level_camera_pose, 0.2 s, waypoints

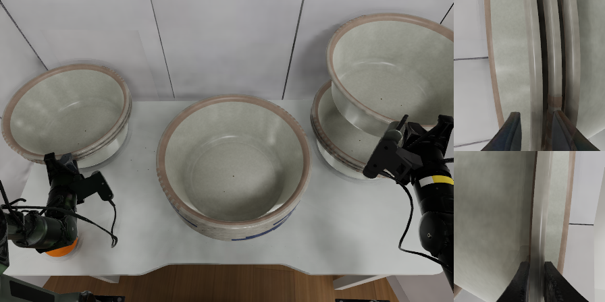R 363 469 331, 21 22 95, 5 -97 22, 7. L -411 642 358, -31 29 91, 9 96 -28, 20. Camera 804, -1 86 51, 100 1 0
R591617333521522595505403522007 L397660340469529591509596472020

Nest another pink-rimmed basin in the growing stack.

R583613331513524596503403524000 L397661340469530590509596472019
